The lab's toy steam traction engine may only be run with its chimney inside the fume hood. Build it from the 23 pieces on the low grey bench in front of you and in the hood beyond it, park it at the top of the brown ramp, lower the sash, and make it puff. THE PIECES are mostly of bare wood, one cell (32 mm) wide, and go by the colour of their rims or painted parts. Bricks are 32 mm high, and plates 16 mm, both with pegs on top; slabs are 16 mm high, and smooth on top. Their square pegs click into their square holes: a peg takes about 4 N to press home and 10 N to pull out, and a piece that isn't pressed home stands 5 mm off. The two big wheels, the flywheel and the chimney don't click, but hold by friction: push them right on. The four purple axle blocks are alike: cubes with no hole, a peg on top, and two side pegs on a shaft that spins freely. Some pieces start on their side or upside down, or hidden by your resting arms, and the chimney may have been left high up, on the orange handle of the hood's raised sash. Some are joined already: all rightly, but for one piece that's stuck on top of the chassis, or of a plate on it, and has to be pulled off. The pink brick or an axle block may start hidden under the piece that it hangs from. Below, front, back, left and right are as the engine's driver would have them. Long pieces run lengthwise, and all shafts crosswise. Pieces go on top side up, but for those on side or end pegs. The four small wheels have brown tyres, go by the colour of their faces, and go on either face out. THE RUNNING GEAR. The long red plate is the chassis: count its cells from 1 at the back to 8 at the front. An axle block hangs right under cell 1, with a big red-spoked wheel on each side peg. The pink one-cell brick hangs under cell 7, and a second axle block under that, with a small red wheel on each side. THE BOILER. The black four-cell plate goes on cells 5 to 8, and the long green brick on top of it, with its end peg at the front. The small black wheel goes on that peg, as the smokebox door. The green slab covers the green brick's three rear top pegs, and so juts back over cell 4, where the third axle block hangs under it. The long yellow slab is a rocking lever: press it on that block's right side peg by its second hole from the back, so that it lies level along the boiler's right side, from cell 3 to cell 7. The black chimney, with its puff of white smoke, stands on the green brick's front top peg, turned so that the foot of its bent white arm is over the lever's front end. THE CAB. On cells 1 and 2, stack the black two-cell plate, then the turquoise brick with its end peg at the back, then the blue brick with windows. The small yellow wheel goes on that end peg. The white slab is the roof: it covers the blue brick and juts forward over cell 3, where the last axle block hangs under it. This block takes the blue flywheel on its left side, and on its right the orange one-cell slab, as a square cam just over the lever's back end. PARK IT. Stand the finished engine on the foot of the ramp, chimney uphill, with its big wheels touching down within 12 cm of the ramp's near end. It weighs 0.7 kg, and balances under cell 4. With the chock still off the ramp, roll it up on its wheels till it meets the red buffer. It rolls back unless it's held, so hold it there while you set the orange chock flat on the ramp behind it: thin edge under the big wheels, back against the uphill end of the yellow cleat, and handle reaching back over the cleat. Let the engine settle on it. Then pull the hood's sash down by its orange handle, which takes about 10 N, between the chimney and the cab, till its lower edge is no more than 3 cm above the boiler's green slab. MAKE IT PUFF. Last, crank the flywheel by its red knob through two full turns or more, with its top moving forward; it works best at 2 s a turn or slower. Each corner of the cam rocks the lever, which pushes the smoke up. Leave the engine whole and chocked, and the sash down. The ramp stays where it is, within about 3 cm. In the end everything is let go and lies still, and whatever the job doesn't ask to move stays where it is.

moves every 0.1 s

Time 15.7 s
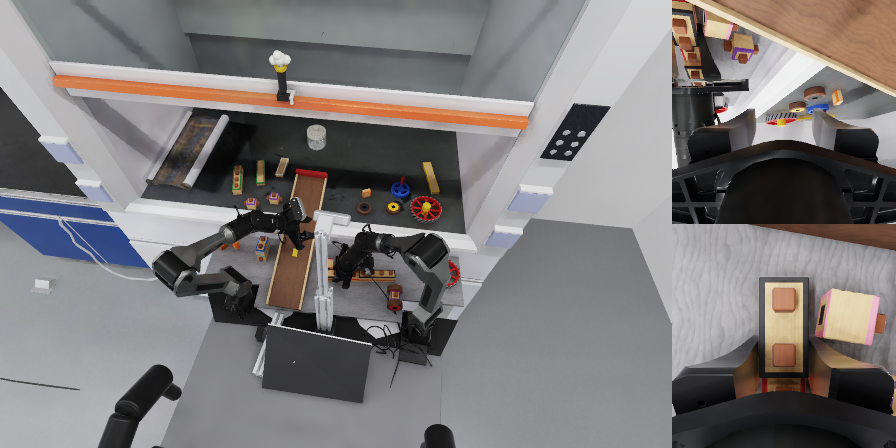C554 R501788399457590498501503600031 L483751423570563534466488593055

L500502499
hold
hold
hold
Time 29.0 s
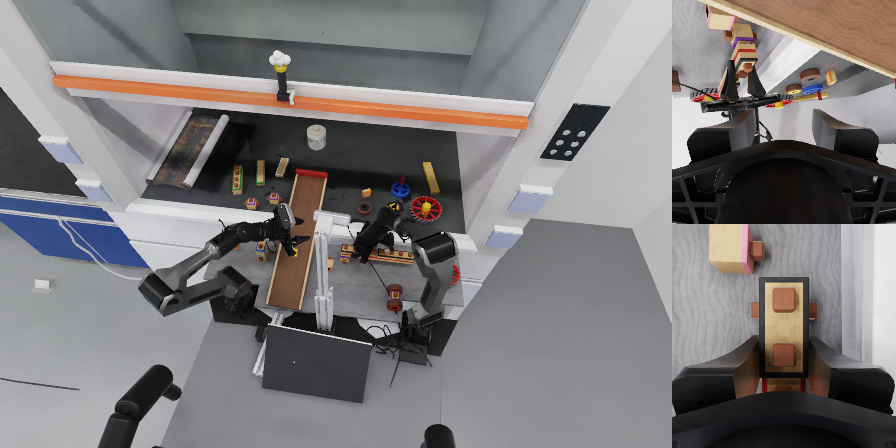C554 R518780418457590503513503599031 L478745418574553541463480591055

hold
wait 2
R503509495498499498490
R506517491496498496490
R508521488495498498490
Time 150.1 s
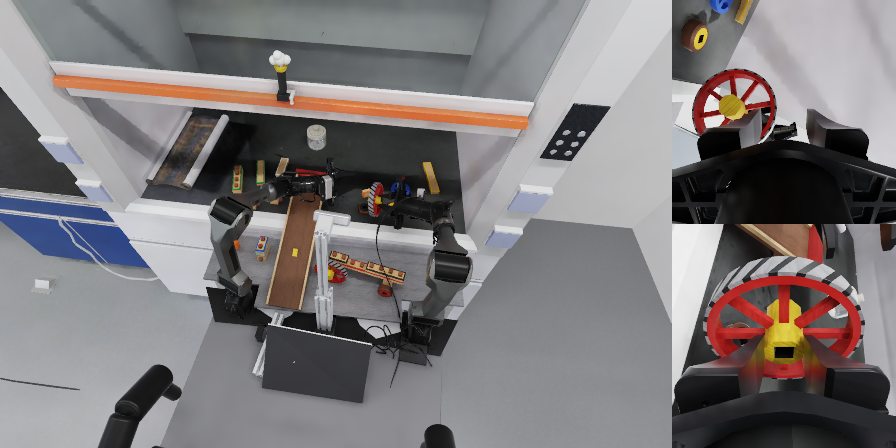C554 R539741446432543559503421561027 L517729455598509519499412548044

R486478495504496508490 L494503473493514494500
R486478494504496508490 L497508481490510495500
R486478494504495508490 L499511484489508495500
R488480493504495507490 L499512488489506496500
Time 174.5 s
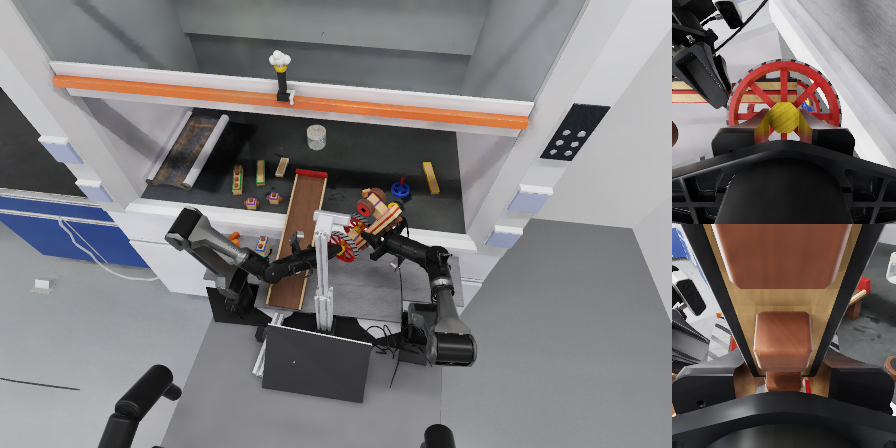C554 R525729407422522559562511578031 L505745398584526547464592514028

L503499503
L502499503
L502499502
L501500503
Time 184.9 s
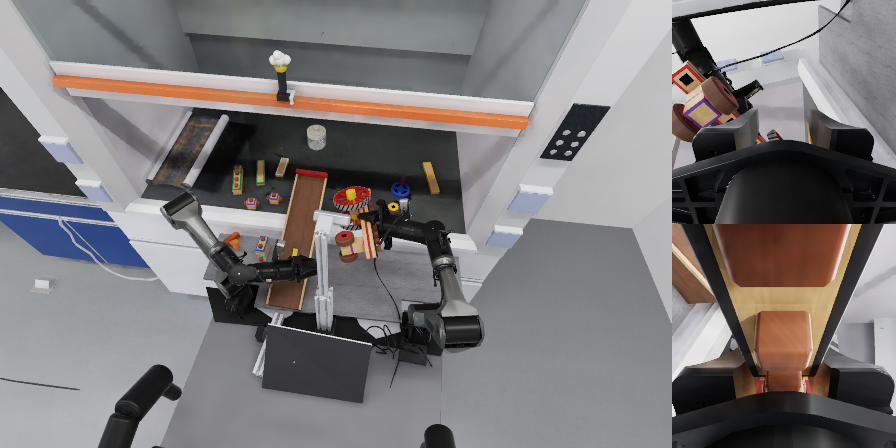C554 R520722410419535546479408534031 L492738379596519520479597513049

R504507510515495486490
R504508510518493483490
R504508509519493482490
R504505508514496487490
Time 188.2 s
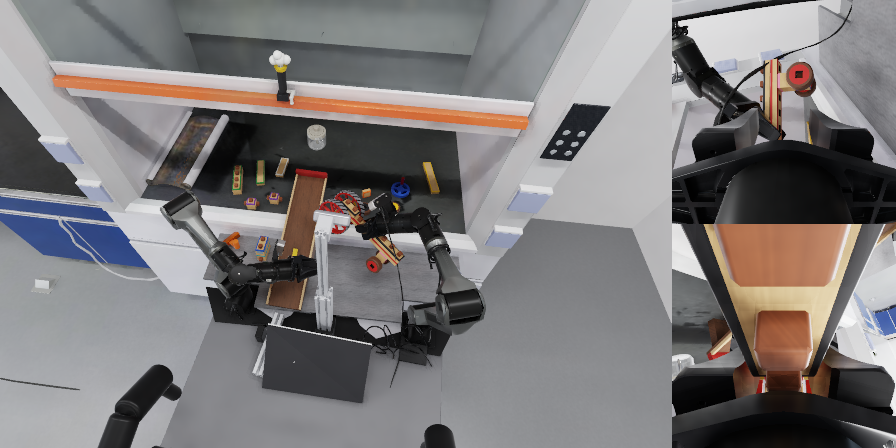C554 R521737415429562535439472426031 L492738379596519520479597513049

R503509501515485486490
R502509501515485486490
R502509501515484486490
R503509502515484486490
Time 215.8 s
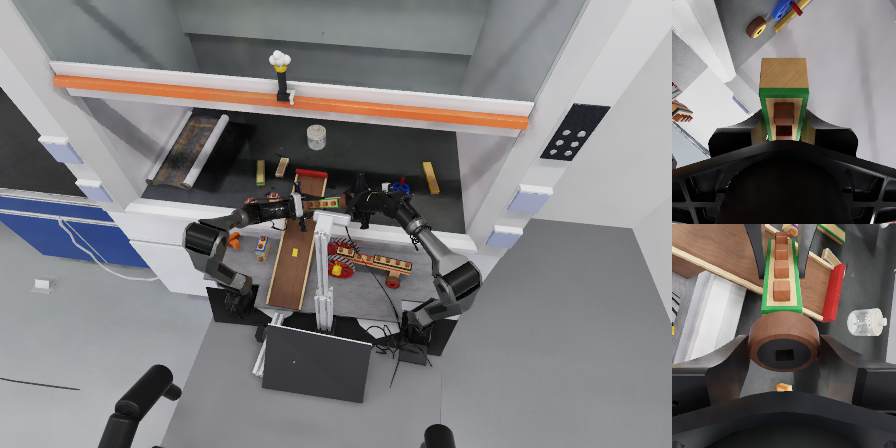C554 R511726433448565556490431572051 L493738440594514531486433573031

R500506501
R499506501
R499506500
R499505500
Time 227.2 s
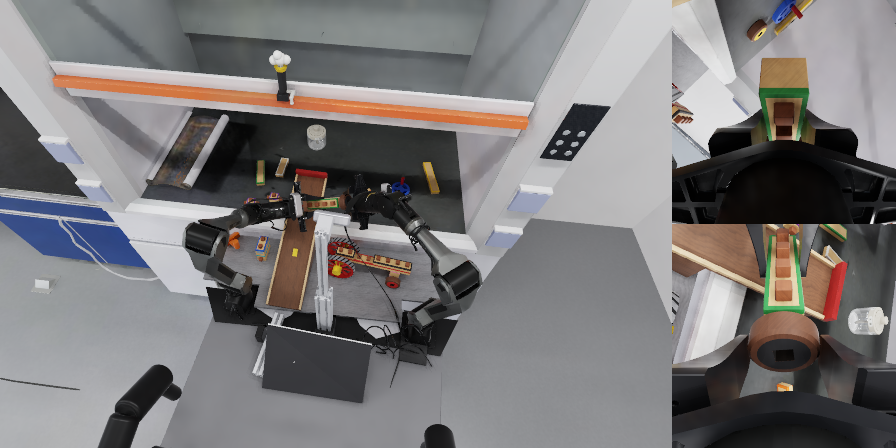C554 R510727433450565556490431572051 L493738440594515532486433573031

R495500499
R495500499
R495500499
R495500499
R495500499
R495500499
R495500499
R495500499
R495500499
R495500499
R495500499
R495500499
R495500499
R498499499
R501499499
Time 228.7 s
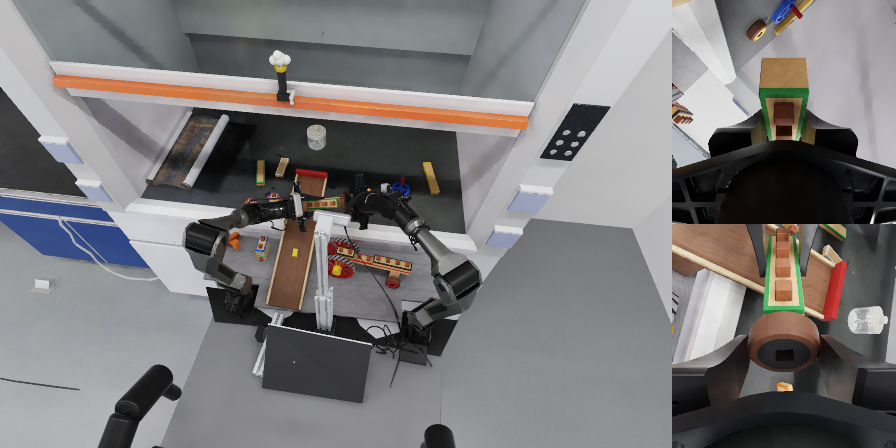C554 R510727433450565557490431571051 L493738440594515532486433573031

R504499500
R506498500
R508497499
R509497498
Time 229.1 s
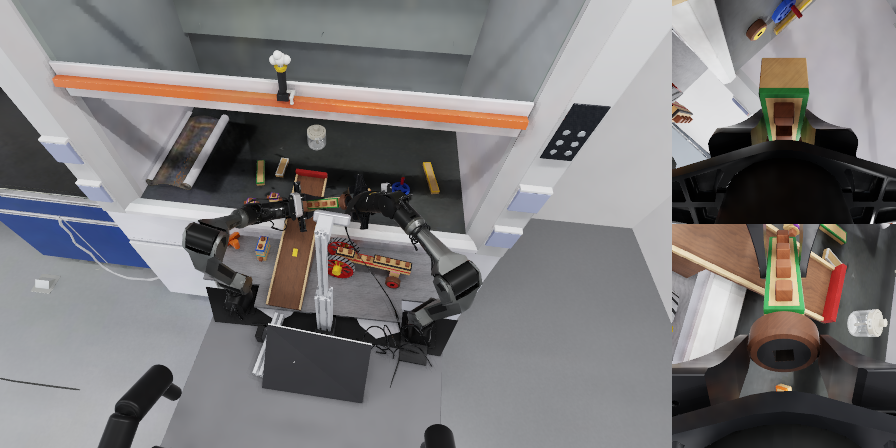C554 R510727433448565556489431571051 L493738440594515532486433573031

R508497498
R508497498
R508497498
R508497498
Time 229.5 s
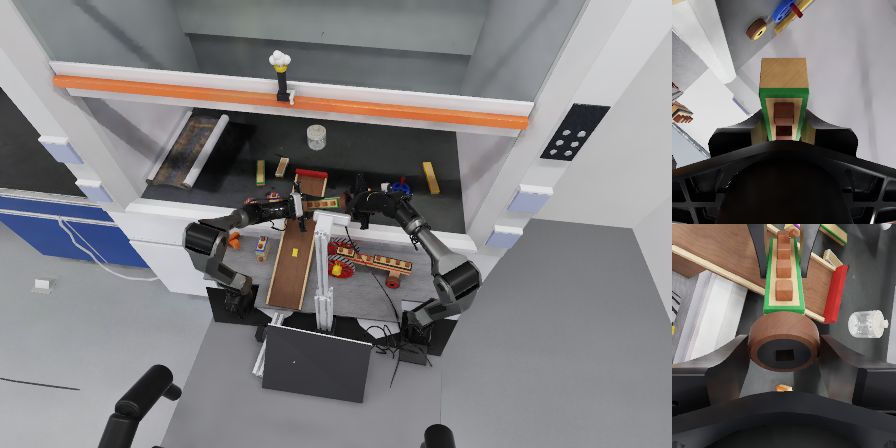C554 R510727433448565555489431572051 L493738440594515531486433573031

R507497498
R507497498
R507497499 L499501502
R506498500 L499501503
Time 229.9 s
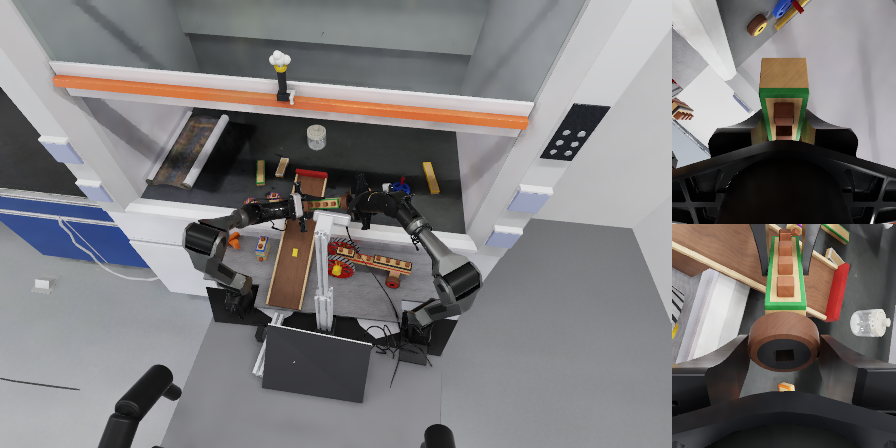C554 R512727432448566555489432572051 L493737439594514530487433573031

R503498500 L498502503
R501498499 L497504505
R500498499 L497504504
L497504504
L498504504
L498504504
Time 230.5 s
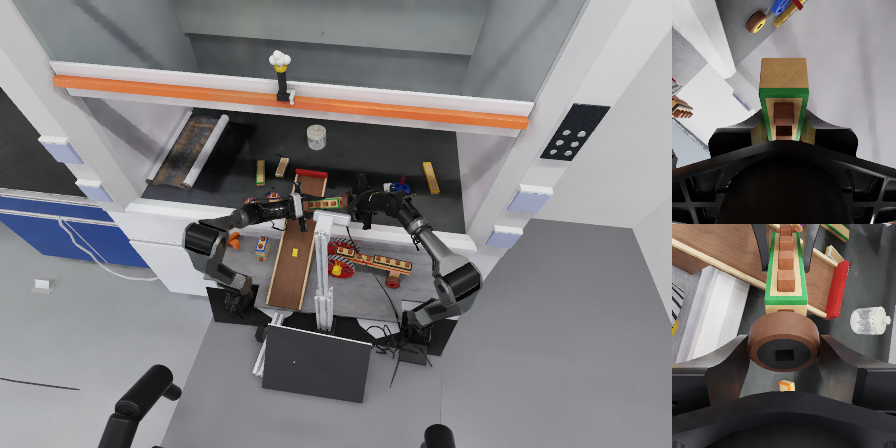C554 R512727432449566555489432572051 L494737439595513530486433573031

L498504504
R500498501 L498504504
R500498501 L498504503
R500498501 L499504502
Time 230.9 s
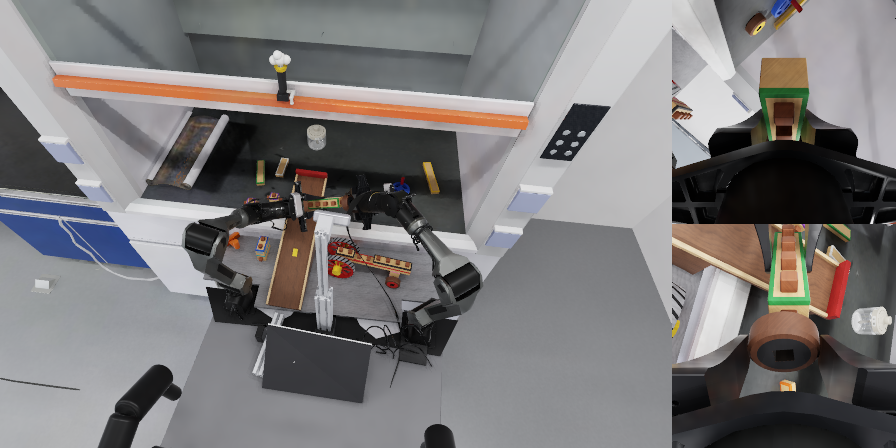C554 R512727432449566554489432573051 L493737439594514530486433573031

R500498501 L499503501
R500498501 L500502500
R500498501 L500502500
hold
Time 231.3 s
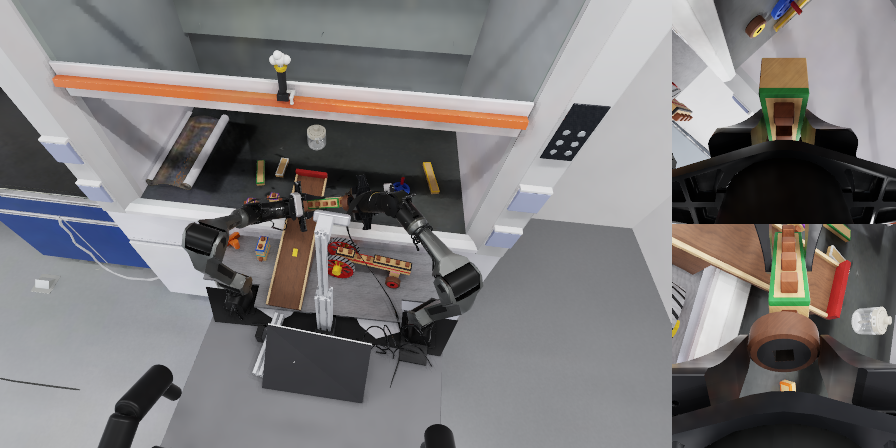C554 R512727432449566554489432573051 L493737440594514531486433573031

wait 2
R497498500
R495498500501501499490
R494499501
R495499503
R496500504
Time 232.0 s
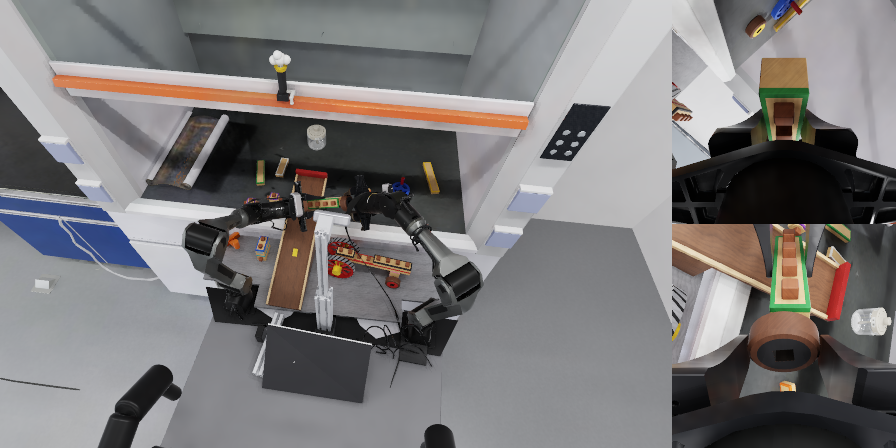C554 R511727431449566555489432572051 L493737440594514531486433573031

R497501504
R497502504
R497503505
R497504505
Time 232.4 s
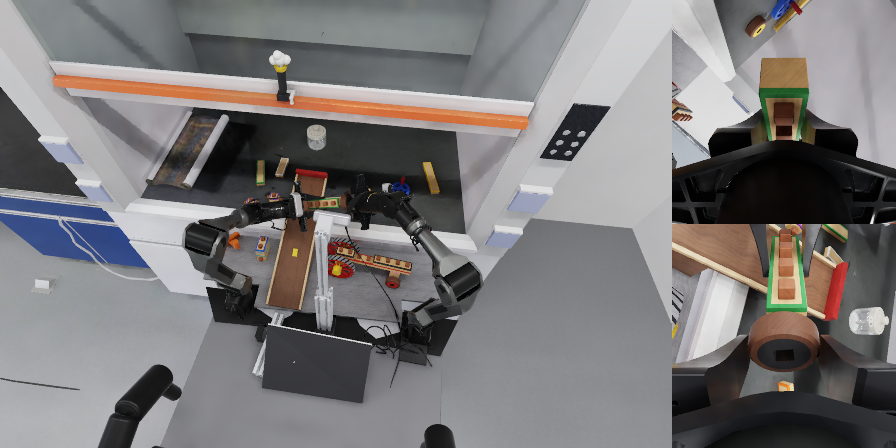C554 R511726432449566556490431572051 L493737440594514531486433573031

R497505505
R496506504 L501498499500501499490
R495506503498500499490 L502495497
R495507503 L502494496501502498490
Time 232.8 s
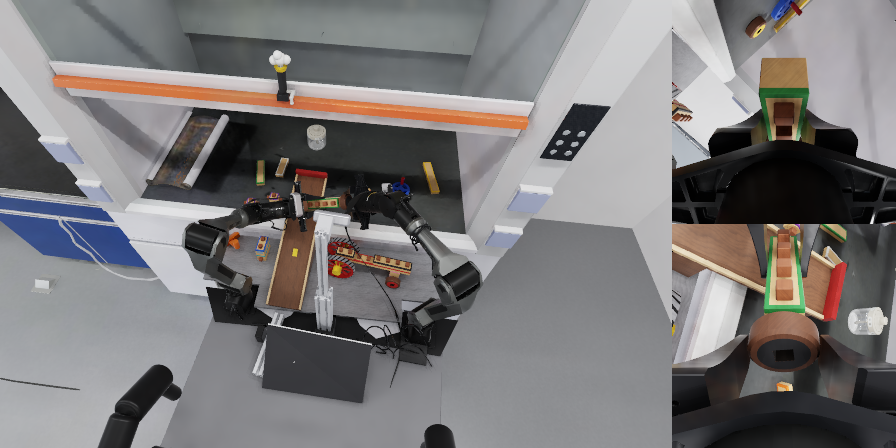C554 R511726432449566556490431572051 L493738440594514531486433573031

R495509503 L503492495501503497490
R494510502 L504489493502504497490
R494511502 L505489492502504497490
R495510502497500499490 L505489493502504497490
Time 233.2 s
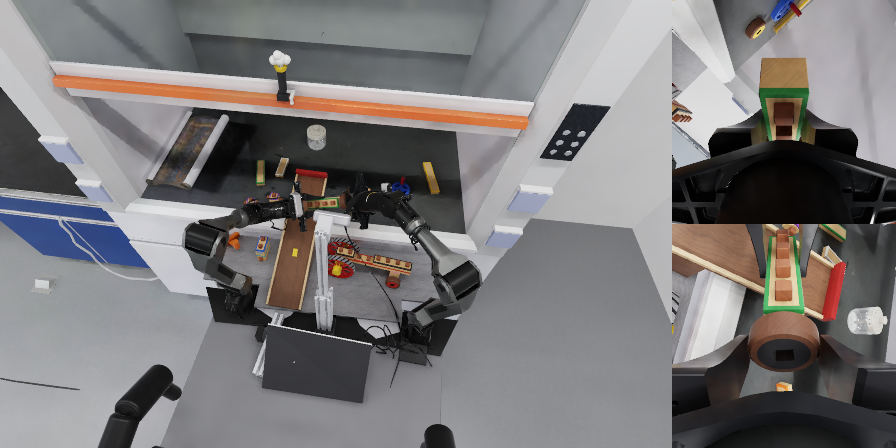C554 R510726433450566556490431572051 L493738440594515531486433573031

R495510502497499499490 L505489492502504497490
R495511501497499499490 L505489492502504497490
R495510502497499499490 L505489492502504497490
R495510502 L505489492502504497490
R496509501 L505489492502504496490
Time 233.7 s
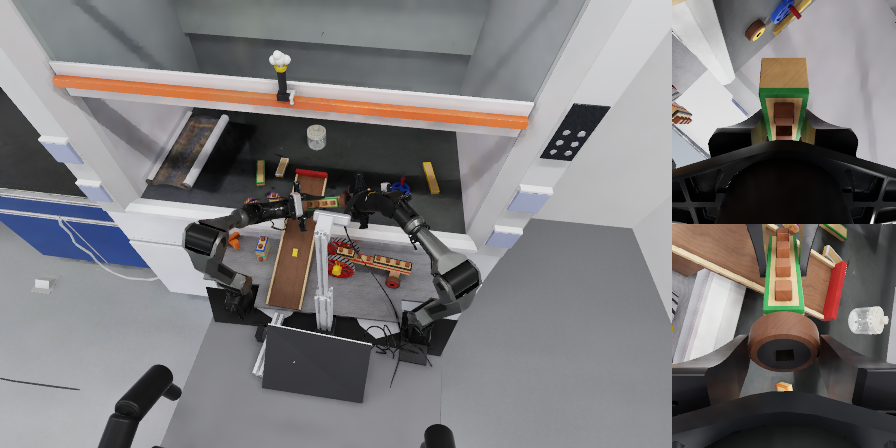C554 R510727433450566556490431572051 L493738440593515532486433573031

R496508500 L505489492502504496490
R497507499 L505489491502505496490
R497507499 L505489491502504496490
R497507499 L505490492502504496490
R497507499 L505490492502504497490
R497508499 L505490492502504497490
R497507499 L505490492501504496490
R497507499 L505490492502504496490
R497507499 L505490492502504497490
R497508499 L505490492502504497490
R497508499 L505490492501504496490
R497507499 L505490492501504496490
R497507499501498498490 L505490492502504497490
R496507499503496497490 L505490492502504497490
R496507498505495496490 L505490492501504496490
R496507498506494496490 L505490492501504496490
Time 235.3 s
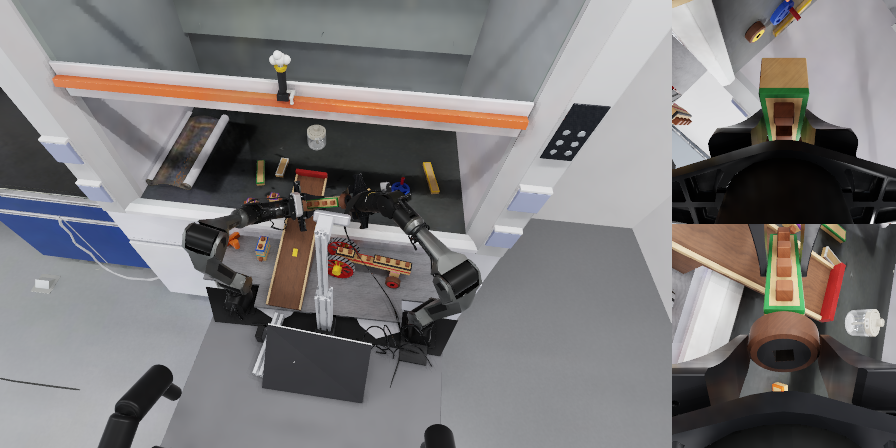C554 R510727434450565557487429569051 L493738441593515533486433573031

R496507498505495497490 L505490492502504497490
R496507497502497498490 L505490491502504497490
R496507497 L505490491502504496490
R496507497 L505490492502504496490
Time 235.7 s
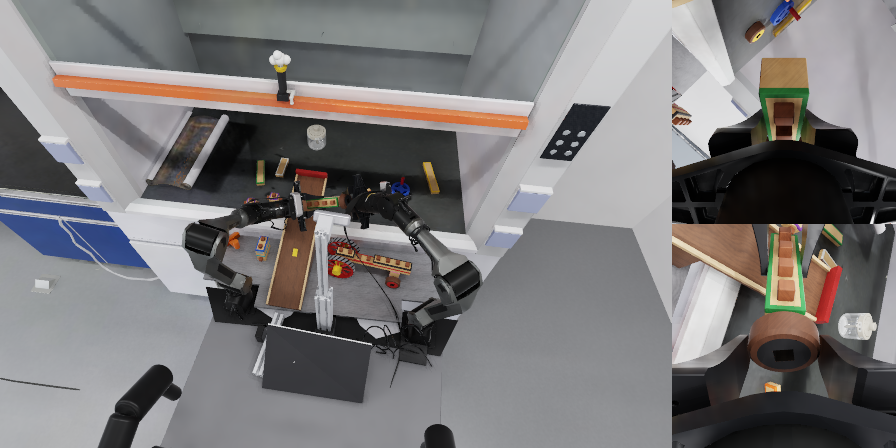C554 R510727434449564558484427566051 L493738441593515533486433573031

R496507497 L505490491502504497490
R496507497 L505490491502505497490
R496507497 L505490491501504497490
R496508497 L505490491502504496490
R496507497 L505490492502504496490
R496507497 L505490491502504497490
R496508497 L505490491502505497490
R496508497 L505490491502505497490
R496508497 L505490491502504497490
R496507497502497498490 L505490492502504496490
R496507497504496497490 L505490491502504497490
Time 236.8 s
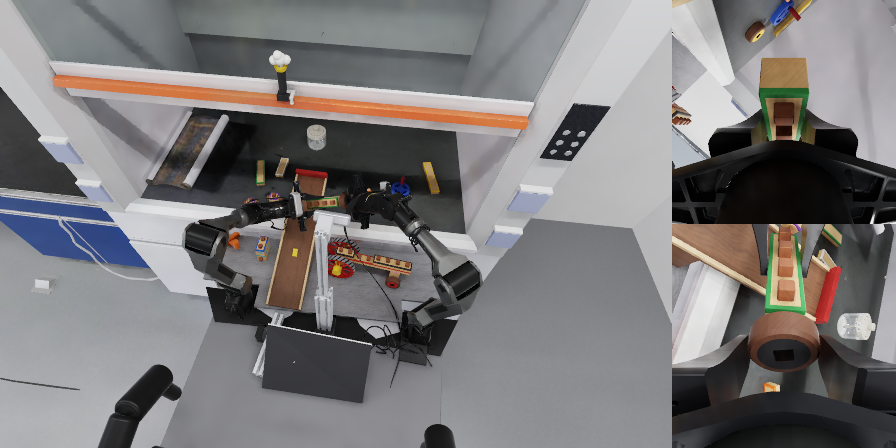C554 R510727434449563559484426565051 L492738441593515533486433573031

R496507497506495496490 L505490491502504497490
R495507496506494496490 L505490491502504497490
R495507496504495497490 L505490491502504497490
R496507497502496498490 L505490492502504497490
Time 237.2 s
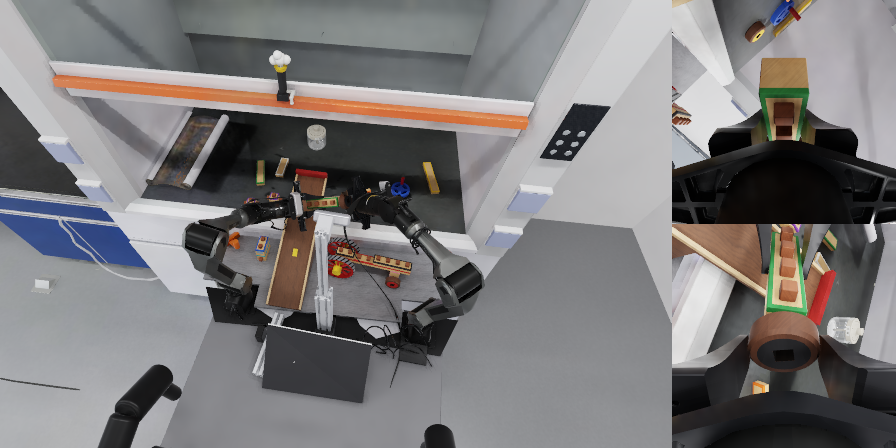C554 R510727434449561561479422559051 L492738441593515533485433573031

R496507496 L505490491502504497490
R496507496 L505490491502504497490
R496508496 L505490491502504497490
R496508496 L505490492502504497490
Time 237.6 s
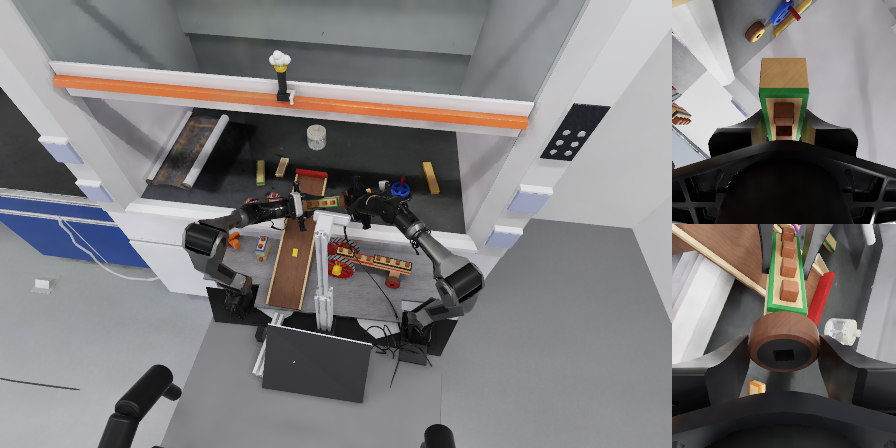C554 R510727434448560561477422558051 L492738441593515533485433573031

R496508496 L505490492502504497490
R496508496 L505490491502504497490
R496508496 L505490492502504497490
R496508496 L505490491502504497490
R496508496 L505490491502504497490
R496508496 L505490492502504497490
R496508496 L505490492502504497490
R496508497495501501490 L505490492502504497490
R496507497493503502490 L505490491502504497490
R496508497491504503490 L505490491502504497490
R496508498490504503490 L505490492502504497490
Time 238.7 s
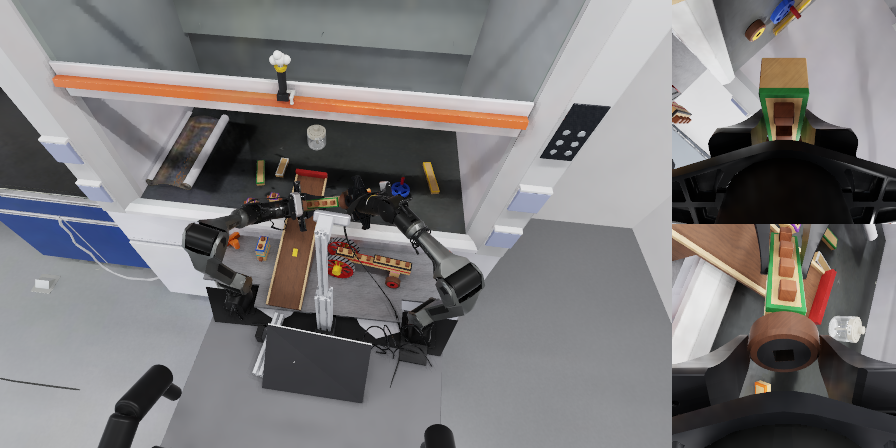C554 R510726433449561560481424562051 L493738440593515532486433573031

R496509499490504503490 L505491493502504497490
R496509499489504503490 L505491493502504497490
R496509499489505503490 L505491493502504497490
R497510499489505504490 L505491493502504497490
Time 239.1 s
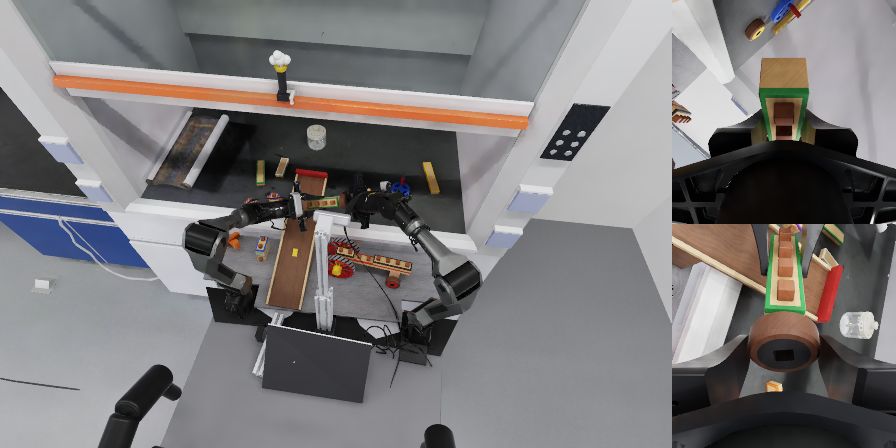C554 R510726433450565558486428568051 L493737440594515532486433573031

R497510500489505504490 L504492493502503497490
R497510501489505504490 L504493494502503498490
R497510501489506504490 L504494494501503498490
R497510501489506504490 L503495495501503498490
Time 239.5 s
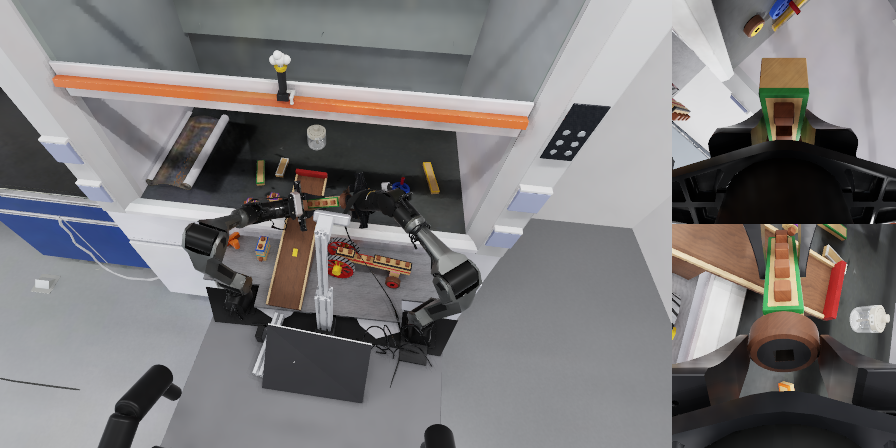C554 R510726433450567555493433574051 L493737440594514531485433573031

R497511501492504502490 L503495495501503499490
R497510501494502501490 L503495495501502499490
R499511502496501499490 L502497496
R500511502497501499490 L501497497
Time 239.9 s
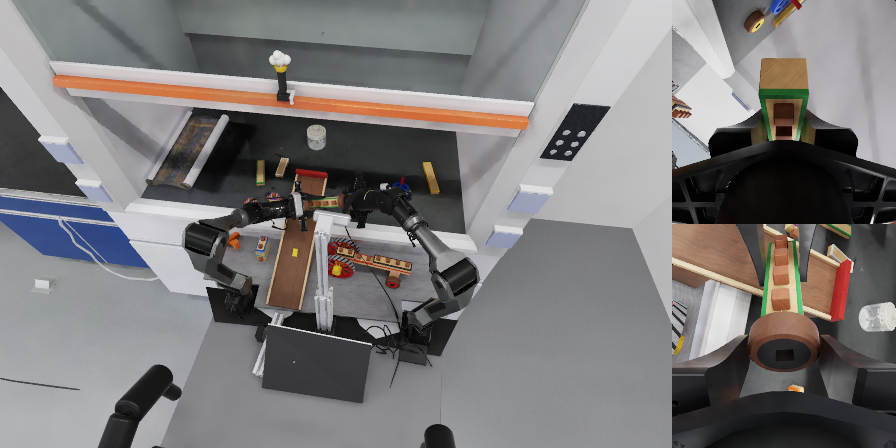C554 R509726433450568553495437577051 L494736439595513530487432572031

R501510502 L500497498
R501509502 L500497498
R501509502 L500498498
R500509502 L500498498
R500510502 L500498498
R501509502 L500498499
R501510502 L501498499
R501510502 L501499499
R501510502
R501510502
R500510502 L500499499
R500510502 L500499499
R498508500 L503492494501503497490
R496507497497500500490 L506486490502505496490
R495511497496496504490 L508481485503507494490
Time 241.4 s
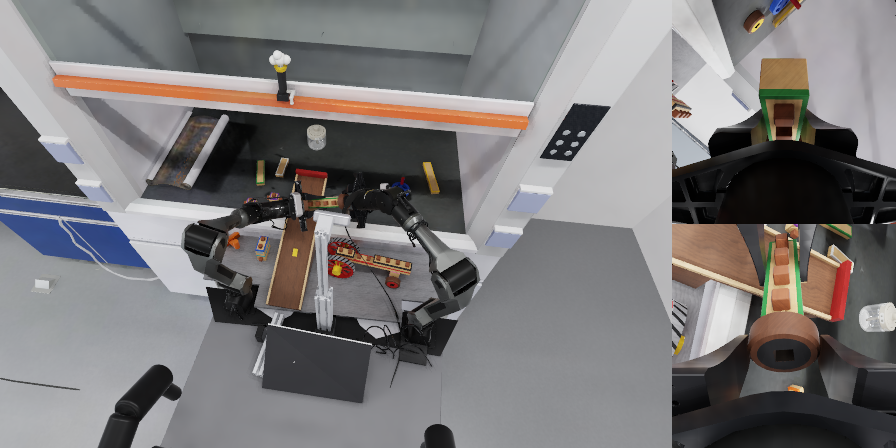C554 R509726433449568553495437577051 L494736439594513530486432572031

R494516496494492508490 L510477481504509492490
R494516497495493507490 L510478481504509492490
R493515496495496503490 L509478482504510492490
R491513496496503496490 L509478482504510492490
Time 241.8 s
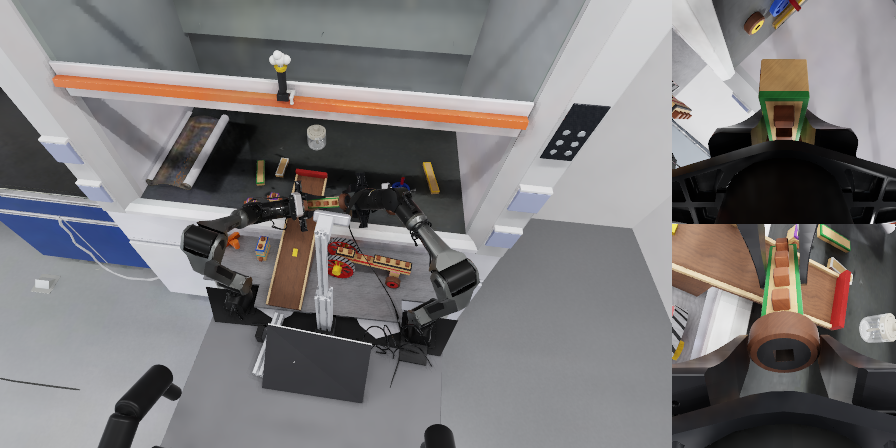C554 R510727433444566550495437577051 L494736439594514531486432572031

R490511495497508491490 L509477481504510492490
R489511495497509489490 L509478482504510492490
R489511496497509489490 L510479482504510492490
R490512497495502495490 L509480483503509493490
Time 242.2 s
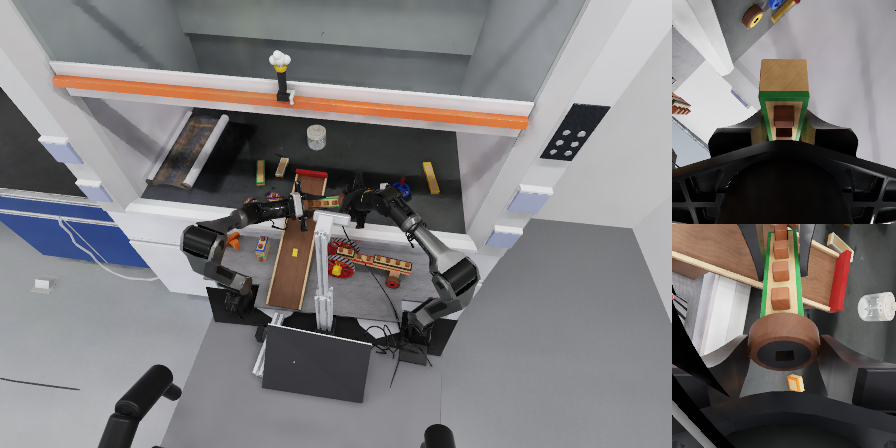C554 R510725432456571556496436577051 L494734438595512529486432572031

R491513499493495499490 L509482485503508493490
R492516500494491506490 L508484486503508494490
R493518500495490511490 L508485486504508494490
R493518499499496509490 L508485486505508495490
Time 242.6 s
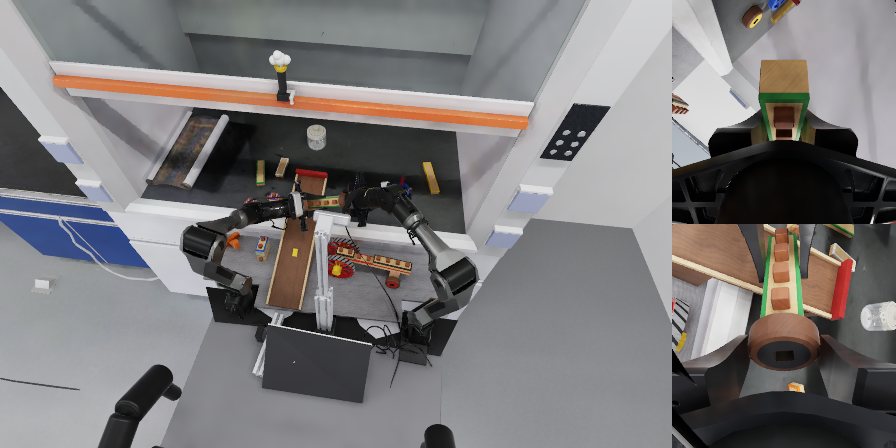C554 R510726433449569552495438578051 L494735438594513531486432572031

R492518497501502505490 L509483484505509494490
R489517495500500499490 L511477480505511491490
R487517495500496495490 L512473477504513489490
R486517495495497497490 L512471476503513489490
